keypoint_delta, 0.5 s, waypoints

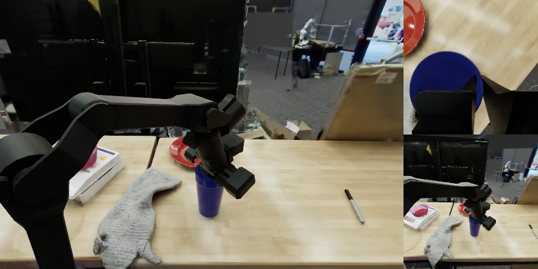R 65 374 425, 29 92 27, 65 2 -76, 4. Camera 510, 2 48 88, 100 -3 0

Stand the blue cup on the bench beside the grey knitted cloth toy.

R500504500503500496497499503
